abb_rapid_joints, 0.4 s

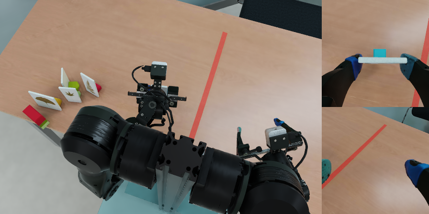R joints -42 30 11 114 17 24 5, 232 -167 227, 83 47 -30, 51 -85 10, 95. L joints 11 -4 16 115 7 29 65, 279 134 166, 63 14 -77, 22 -98 0, 48. Camera -108 -5 970, 38 13 -92, 33 -95 0
T_ROB_R: MoveAbsJ [-42.0,30.5,11.2,114.3,16.9,24.2,5.2], vmax, fine, tool0;
T_ROB_R: g_MoveTo 95.4;
T_ROB_L: MoveAbsJ [10.5,-3.8,16.2,115.1,7.1,28.9,64.6], vmax, fine, tool0;
T_ROB_L: g_MoveTo 48.3;

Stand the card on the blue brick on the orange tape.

T_ROB_L: MoveAbsJ [2.3,1.5,22.1,106.7,10.8,29.0,65.7], vmax, fine, tool0;
T_ROB_L: g_MoveTo 4.9;
